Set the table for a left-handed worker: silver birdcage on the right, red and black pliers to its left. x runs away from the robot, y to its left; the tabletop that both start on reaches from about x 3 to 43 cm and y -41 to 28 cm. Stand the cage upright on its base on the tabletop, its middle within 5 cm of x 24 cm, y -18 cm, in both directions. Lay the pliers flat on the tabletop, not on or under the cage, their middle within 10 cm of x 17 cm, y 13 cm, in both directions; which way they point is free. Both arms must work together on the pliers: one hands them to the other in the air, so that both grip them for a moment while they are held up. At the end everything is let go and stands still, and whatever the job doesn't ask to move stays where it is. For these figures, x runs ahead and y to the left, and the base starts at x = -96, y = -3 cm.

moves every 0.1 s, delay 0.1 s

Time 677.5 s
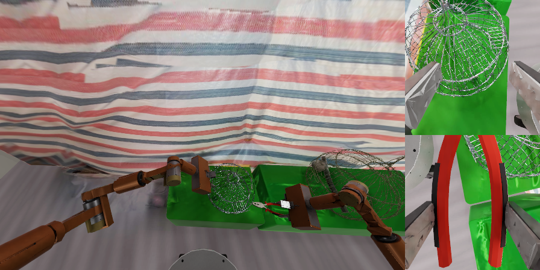C550 R591679282471595506522501597049e655633209 L509670311557582503505500400050e392634281 E500549

L414520449500509507500e442518440
L430513458500507506500e454509451
L456507474500504504500e472504469
L482503490e489501488
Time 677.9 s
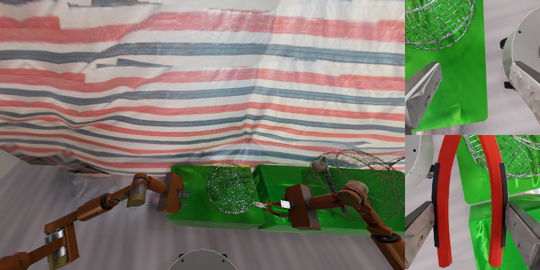C550 R591679282471595506522501597049e655633209 L476678293549587496492500400050e371641260 E500549

L496501498
hold
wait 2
R494503501e495503502
R475510504498501502490e483512510
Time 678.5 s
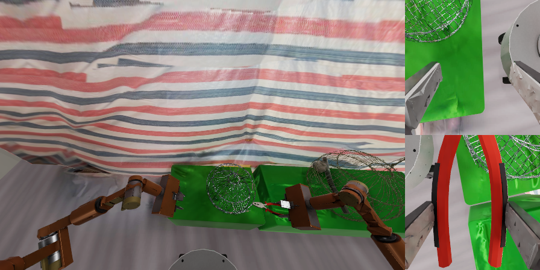C550 R591679282471596506522500597050e653634210 L473678291548588496492500400050e368641258 E500549

R450518508496502504490e466522521
R426521511496501505490e451528531
R407520511496499504490e439529539
R395515510497496503490e430526547
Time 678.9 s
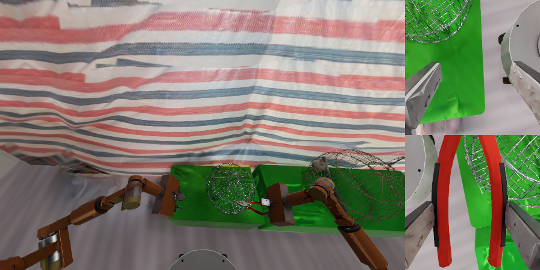C550 R567687285467594501524507597050e639642219 L473678291548588496492500400050e368641257 E500549

R390507509499494501490e426519550
R392499506502492499490e426510551
R402494504505491498490e431502547
R420491503506493497490e441497539
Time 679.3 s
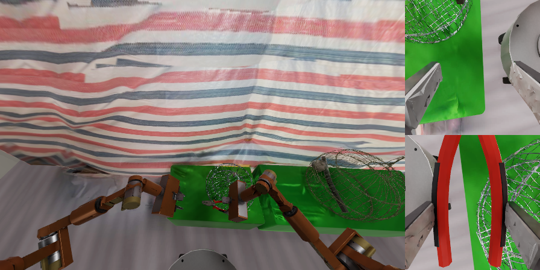C550 R523690288467594498515508599050e610649239 L473678291548588496492500400050e368641257 E500549

R441491502506494497490e455494530
R465493501504496498490e473495518
R487496501e489498507
R497499500
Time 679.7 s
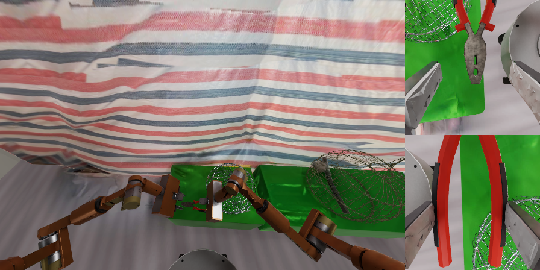C550 R502687288470595501508501600050e593648250 L473678291548588496492500400050e368641258 E500549

hold
hold
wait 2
L508510500e506502500
L522529499e516505496
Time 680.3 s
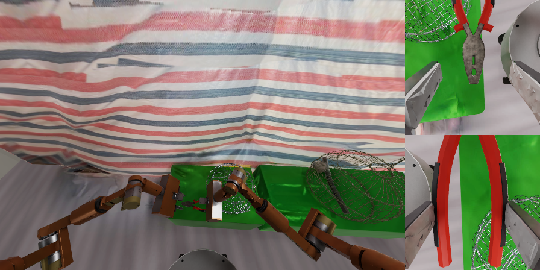C550 R502688289471596502508501600050e593648250 L474679292548588497492501400050e369642257 E500549

L524533498e519506494
L512516498e510504496
L503503498
hold
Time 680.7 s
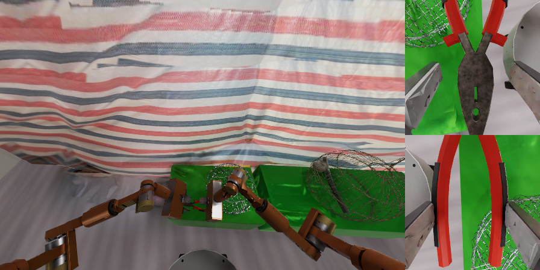C550 R502688289471596502508501600050e593648250 L481688291548588496492500400050e373643256 E500549

hold
hold
L500500500499499500460
L500500500499499500460
L500500500500500500478
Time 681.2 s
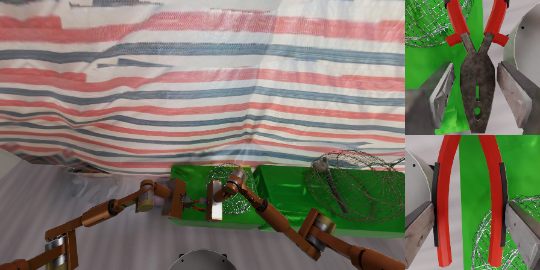C550 R502688289471596502508501600050e593648250 L481688291548588496492500400026e373643256 E500549

L500500500500500500487
L500500500500500500487
L500500500500500500487
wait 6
R501500500500500500529
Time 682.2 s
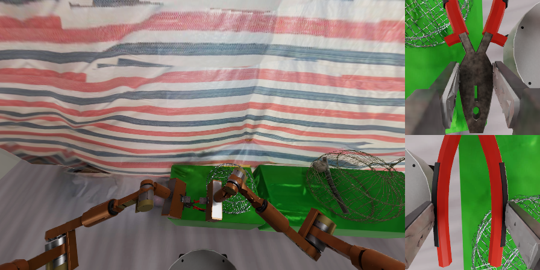C550 R502688289471596502508501600050e593648250 L481688291548588496492500400022e373643256 E500549

R500500501500500500529
R500500500500500500514
hold
hold
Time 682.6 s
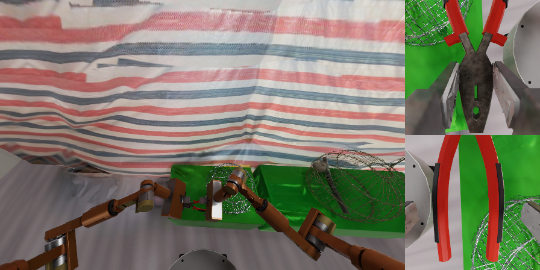C550 R502687289470595502508500600078e593648250 L480688291547588496492500400022e373643256 E500549

hold
R504489500
R508478499
R517468494
R525462489
R531463483e509502491
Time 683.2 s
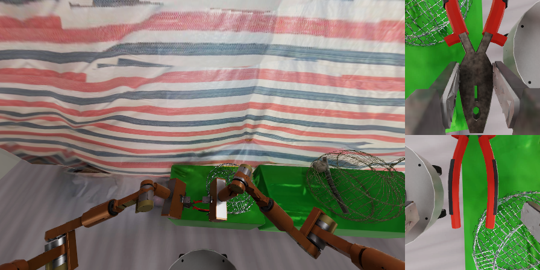C550 R507677287470595502508500600078e594648251 L480688291547588496492500400022e373643256 E500549

R535465479e511503488
R535467476
R533467476
R519482486
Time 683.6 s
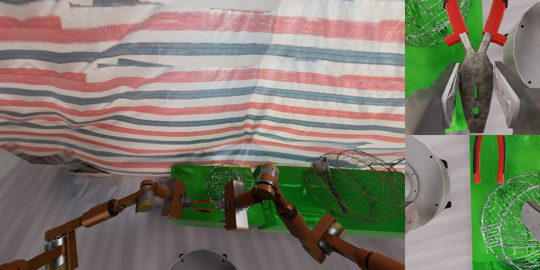C550 R521661278470595502508500600078e598648248 L480688291547588496492500400022e373643256 E500550

R505496497
hold
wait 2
L501505499e500500501
L502518497498503500490e497498505
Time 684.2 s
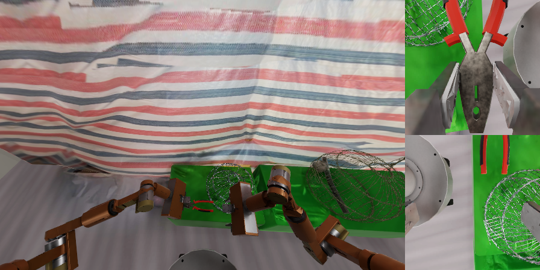C550 R524658275470595502508500600078e599648248 L480689291548588496492500400022e373643256 E500549

L502535496497506499490e494495511
L499549498496507499490e491493515
L491559501496505499490e489491517
L482565508497502499490e487490518
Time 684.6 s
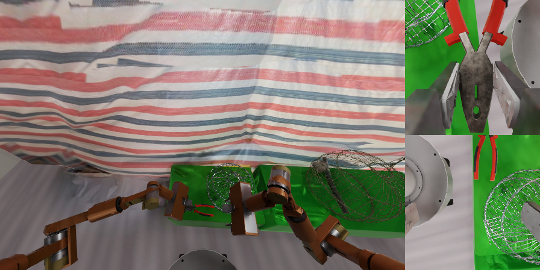C550 R524658276470595502508500600078e599648248 L481705290549587488484495401022e371641260 E500549

L471567518e486489519
L461565528501497500490e487489518
L454558535503494501490e487489516
L453547536504494502490e489490514
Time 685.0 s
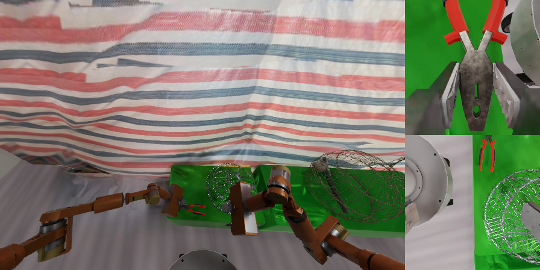C550 R524658276470595502508500600078e599648248 L468733298549586488485495401022e366637268 E500550

L460534531504495502490e492492511
L474520521503496502490e495495506
L489507509e498498502
hold
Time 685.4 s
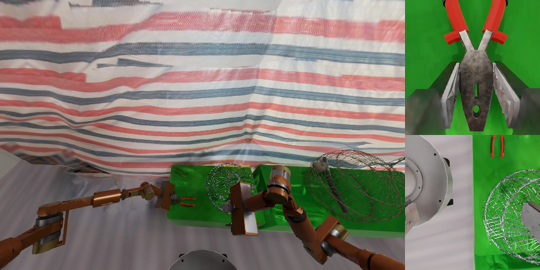C550 R524658276470595502508500600078e599648248 L453745309547588496491500400022e362634272 E500550

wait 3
L500501500
L500502500
L500503500
L500503500
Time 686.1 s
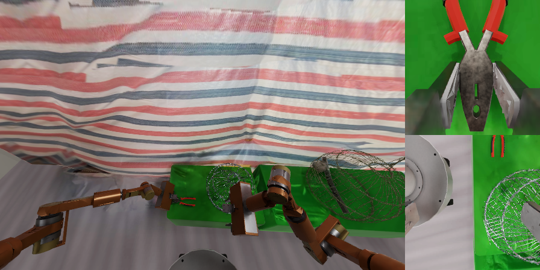C550 R524658276470595502508500600078e599648248 L453746309547588496492500400022e363634272 E500550

L500502500
L500502500
L500503500
L501503499
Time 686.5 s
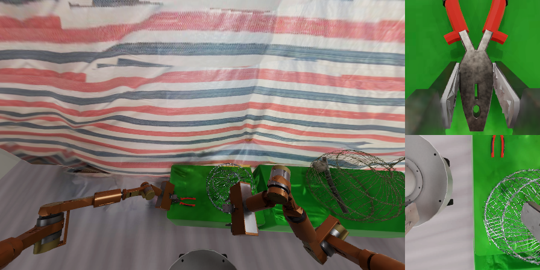C550 R524658276470595502508500600078e599648248 L453747309547588496492500400022e363634272 E500550

L501502499
L500502500
L500503500
L500503500
